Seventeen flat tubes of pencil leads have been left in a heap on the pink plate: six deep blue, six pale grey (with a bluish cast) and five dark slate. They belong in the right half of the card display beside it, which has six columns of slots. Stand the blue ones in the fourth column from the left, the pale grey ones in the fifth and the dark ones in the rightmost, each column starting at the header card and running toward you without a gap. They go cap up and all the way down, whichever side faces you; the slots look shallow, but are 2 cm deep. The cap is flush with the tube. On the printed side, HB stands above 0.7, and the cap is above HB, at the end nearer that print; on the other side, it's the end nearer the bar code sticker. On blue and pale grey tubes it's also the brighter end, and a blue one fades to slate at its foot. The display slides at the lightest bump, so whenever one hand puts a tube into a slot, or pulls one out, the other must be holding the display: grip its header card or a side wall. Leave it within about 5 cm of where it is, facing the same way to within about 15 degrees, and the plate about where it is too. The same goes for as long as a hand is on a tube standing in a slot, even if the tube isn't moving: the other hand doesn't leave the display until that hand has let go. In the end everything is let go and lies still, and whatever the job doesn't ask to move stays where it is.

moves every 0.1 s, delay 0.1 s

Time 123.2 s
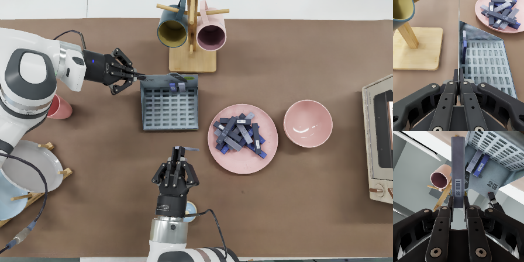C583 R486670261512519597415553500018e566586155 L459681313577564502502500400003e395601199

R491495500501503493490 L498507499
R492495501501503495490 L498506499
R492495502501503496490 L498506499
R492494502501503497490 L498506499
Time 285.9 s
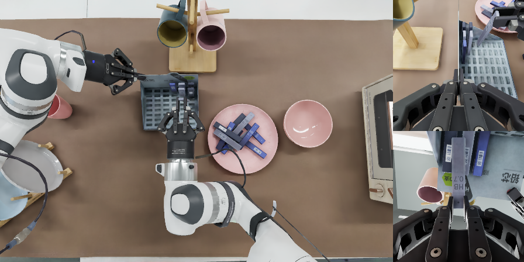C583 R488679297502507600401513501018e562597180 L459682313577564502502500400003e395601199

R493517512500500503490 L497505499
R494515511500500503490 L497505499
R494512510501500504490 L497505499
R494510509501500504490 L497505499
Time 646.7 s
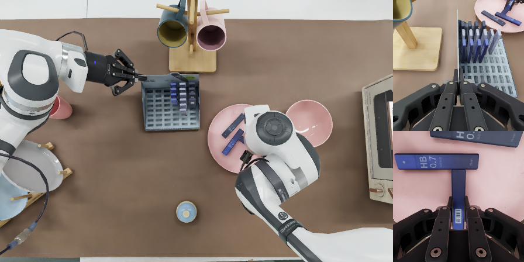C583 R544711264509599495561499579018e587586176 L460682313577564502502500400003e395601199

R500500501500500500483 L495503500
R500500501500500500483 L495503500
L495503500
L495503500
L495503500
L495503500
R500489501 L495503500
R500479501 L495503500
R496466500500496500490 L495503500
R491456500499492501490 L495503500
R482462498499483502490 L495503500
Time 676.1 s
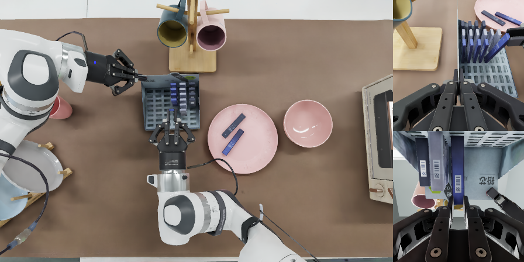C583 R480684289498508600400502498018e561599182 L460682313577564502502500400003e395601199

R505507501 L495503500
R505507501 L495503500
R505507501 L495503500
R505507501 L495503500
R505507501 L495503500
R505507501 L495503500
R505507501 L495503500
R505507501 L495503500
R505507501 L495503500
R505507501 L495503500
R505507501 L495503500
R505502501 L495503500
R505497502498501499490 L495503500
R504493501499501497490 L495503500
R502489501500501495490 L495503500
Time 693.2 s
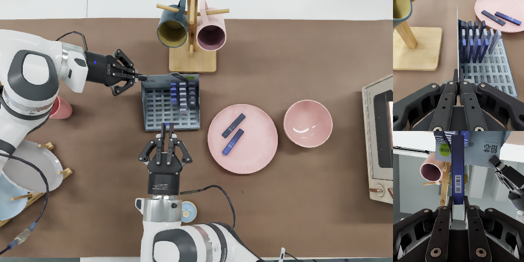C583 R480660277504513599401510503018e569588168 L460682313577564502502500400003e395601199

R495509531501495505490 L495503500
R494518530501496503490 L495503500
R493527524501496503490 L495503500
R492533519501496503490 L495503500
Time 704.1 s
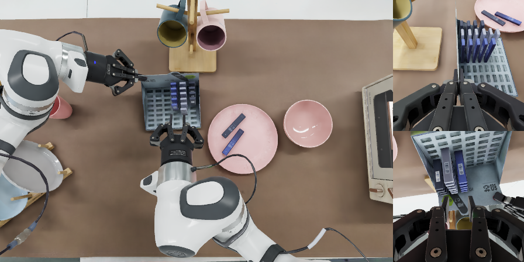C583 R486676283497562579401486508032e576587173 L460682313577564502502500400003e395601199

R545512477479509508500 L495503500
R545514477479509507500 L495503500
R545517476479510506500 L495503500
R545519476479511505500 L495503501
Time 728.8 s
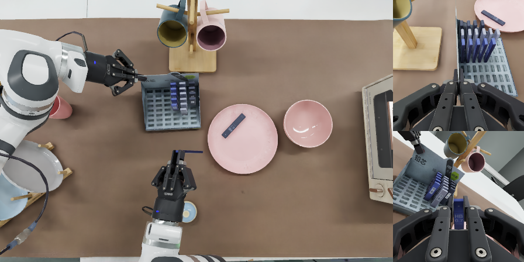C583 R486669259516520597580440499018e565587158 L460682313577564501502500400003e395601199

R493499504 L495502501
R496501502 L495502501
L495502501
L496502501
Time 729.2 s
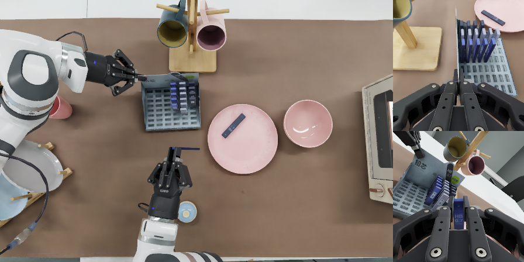C583 R484669261517519597580441497018e563588159 L460682313577564501502500400003e395601199

R501499498 L496502501
R501498498 L496502501
R502498498 L496502501
R502498498 L496502501
R502498498 L496502501
R502498499 L495502501
R502498499 L495502501
R502498499 L496502501
R500502506502498508490 L496502501
R497505513504497516490 L495502501
R496509519506495523490 L496502501
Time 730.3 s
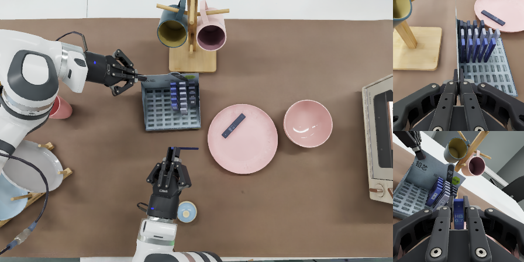C583 R483668261516517597582443497018e563588160 L460682313577564501502500400003e395601199

R497516525505494525490 L496502501
R497520528504494526490 L496502501
R496523530504494526490 L496502501
R494523532503494526490 L496502501
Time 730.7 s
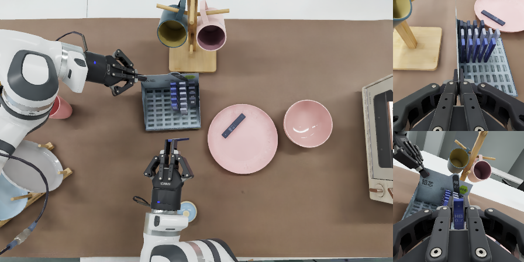C583 R481669267506512599594466498018e563589161 L460682313577564501502500400003e395601199

R493524535503495525490 L496502501
R494522536501496518490 L496502501
R494519538500498511490 L496502501
R494515530499499505490 L496502501
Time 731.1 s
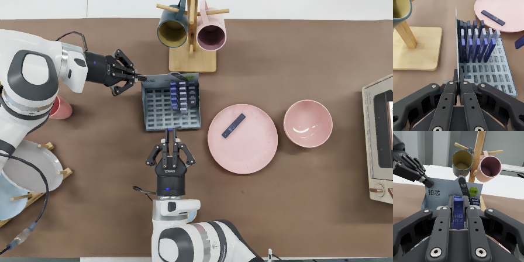C583 R481673275499508600599488502018e561591165 L460682313577564501502500400003e395601199

R493514528498499503490 L496502501
R493515525498499502490 L496502501
R494515521 L496502501
R497517521 L496502501
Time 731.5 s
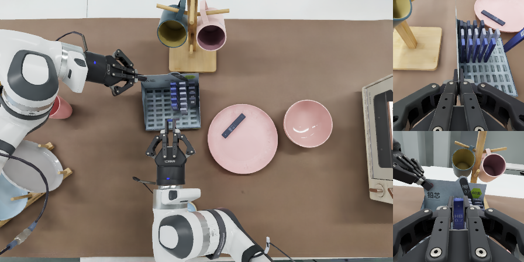C583 R480674281498508600600491503018e560593168 L460682313577564501502500400003e395601199

R498518520 L496502501
R498517518 L496502501
R498518516 L496502501
R498518514 L496502501
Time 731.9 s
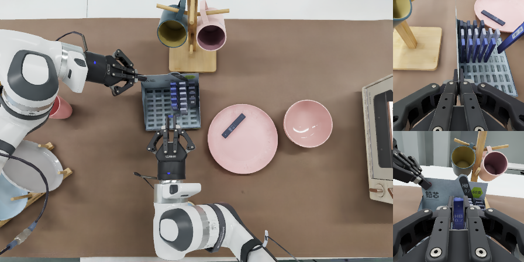C583 R481676284498508600600491502018e559594170 L460682313577564501502500400003e395601199

R498518513 L496502501
R498518512 L496502501
R498519512 L496502501
R498516512 L496502501
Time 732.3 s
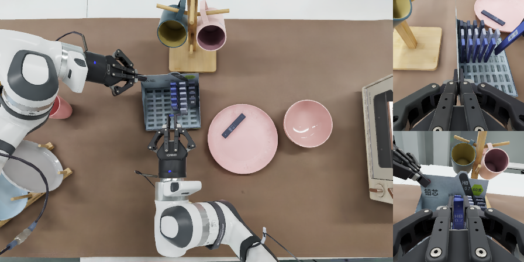C583 R481678285498508600600491503018e558595170 L460682313577564501502500400003e395601199

R498514511 L496502501
R498512511 L496502501
R498510510 L496502501
R498510510 L496502501
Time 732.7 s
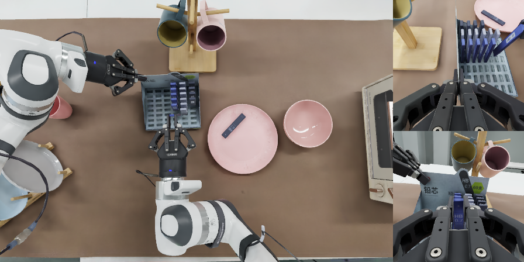C583 R481680285498508600600491503018e557596171 L460682313577564501502500400003e395601199

R498510510 L496502501
R498509509 L496502501
R498507507 L496502501
R498504503 L495502501
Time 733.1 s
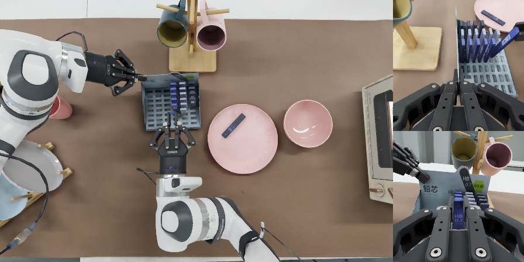C583 R481681287498509600600492503018e556597172 L460682313577564501502500400003e395601199

R498501500 L496502501
R499499499 L496502501
R500498498 L496502501
R500498498 L496502501
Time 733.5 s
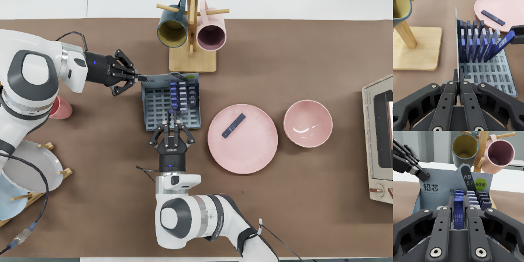C583 R480682288498509600600492503018e556598173 L460682313577564501502500400003e395601199

R501498498 L496502501
R501498498 L496502501
R501498498 L496502501
R501498498 L496502501
R501498498 L496502501
R501498498 L496502501
R501498498 L496502501
R501498498 L496502501
R501498498 L496502501
R501498498 L496502501
R501498498 L496502501
R501499498 L496502501
R501500498 L496502501
R501501498 L496502501
R502501498 L496502501
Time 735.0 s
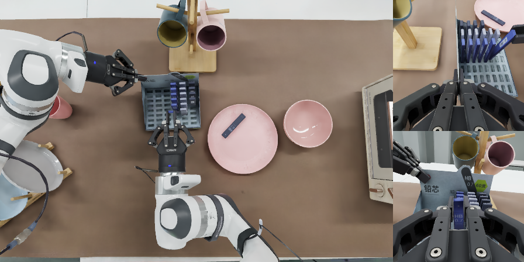C583 R480682288497509600600492503018e556597173 L460682313577564501502500400003e395601199

R502501499 L496502501
L495502501
L496502501
L496502501
L496502501
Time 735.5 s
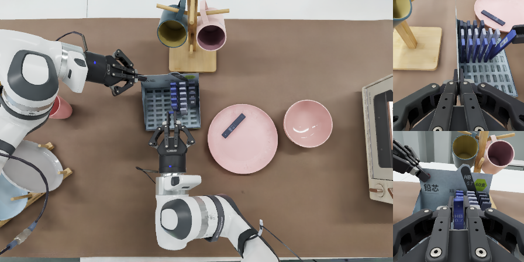C583 R480682287497509600600492503018e556597173 L460682313577564501502500400003e395601199

R501503500 L496502501
R501506500 L496502501
R501509500 L496502501
R500510500 L496502501
R499508501 L496502501
R498506502 L496502501
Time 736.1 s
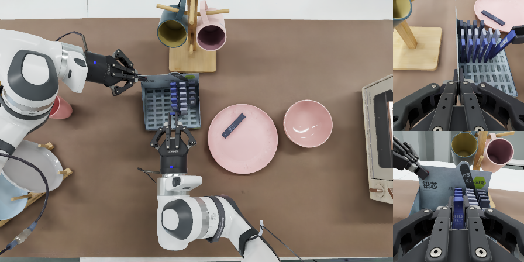C583 R481684287497510599600491503018e556597172 L460682313577564501502500400003e395601199

R498505502 L496502501
R498504502 L496502501
R498504500 L496502501
R498504497 L496502501
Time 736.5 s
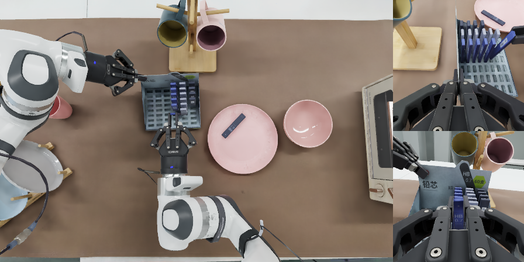C583 R481684287497510599600492504018e556597172 L460682313577564501502500400003e395601199

R498503495 L496502501
R499503493 L496502501
R498503494500500502490 L496502501
R496503496500500504490 L496502501
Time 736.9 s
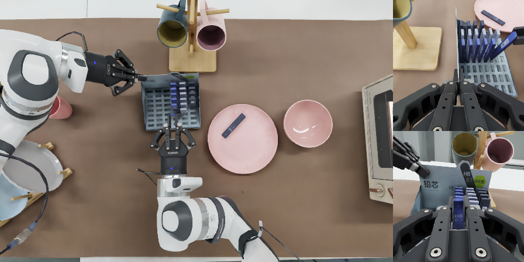C583 R481684286497510600600492504018e556597172 L460682313577564501502500400003e395601199

R494503497500500506490 L496502501
R493503498500499506490 L496502501
R495503498500499505490 L496502501
R496504499500499504490 L496502501
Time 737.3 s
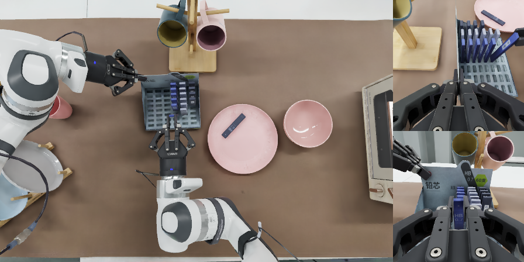C583 R480684285497509600600497504018e556597172 L460682313577564501502500400003e395601199

R499504500500499503490 L496502501
R501505500 L496502501
R503505501 L496502501
R504505501 L496502501
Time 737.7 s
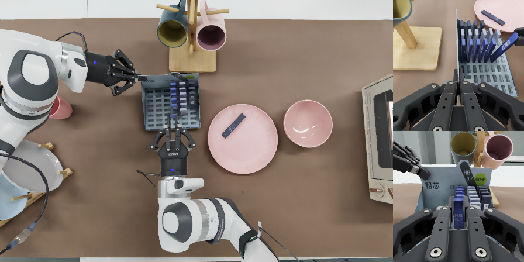C583 R481684285496509600600499504018e556597172 L460682313577564501502500400003e395601199

R504504502498500502490 L496502501
R504503503 L496502501
R504502504 L496502501
R504502505497500501490 L496502501
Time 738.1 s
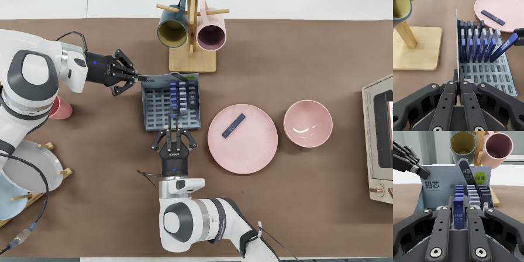C583 R481685285496509600600500504018e556597172 L460682313577564501502500400003e395601199

R504502504497500501490 L496502501
R503501504 L496502501
R503500504 L496502501
R503499503 L496502501
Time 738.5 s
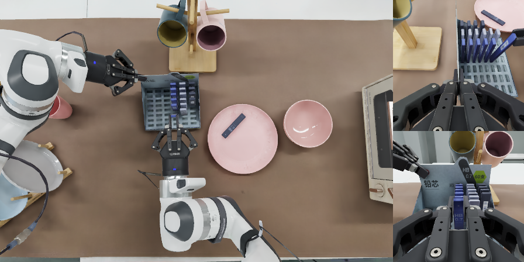C583 R481686285495510599600501505018e556597172 L460682313577564501502500400003e395601199

R502499503 L496502501
R502498503 L496502501
R501498502 L496502501
R501498501 L496502501
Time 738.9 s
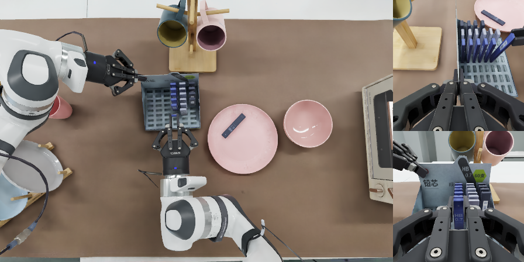C583 R482686286495511599600502505018e556597173 L460682313577564501502500400003e395601199

R501498501 L496502501
L496502501
L496502501
L496502501
L496502501
R501499504496500500490 L496502501
R501499507491500500490 L496502501
R501499511487500500490 L496502501
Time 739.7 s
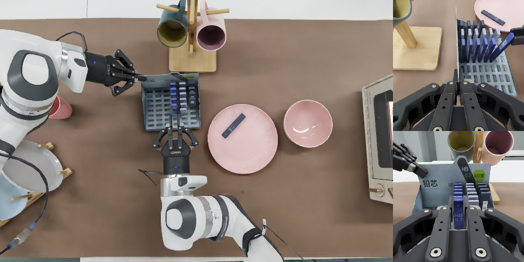C583 R482686286495513599600502505018e557596173 L460682313577564501502500400003e395601199

R500499513485501499490 L496502501
R500500509488501498514 L496502501
R499501504493502498514 L496502501
R499504500496502498514 L496502501
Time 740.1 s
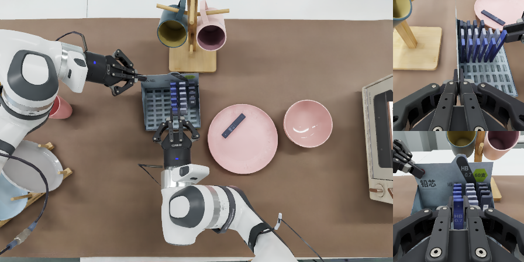C583 R483684290493524597600504506020e561595174 L460682313577564501502500400003e395601199

R497507497497502498509 L496502501
R496507495497501499500 L496502501
R496507495497501499500 L496502501
R496506497 L496502501
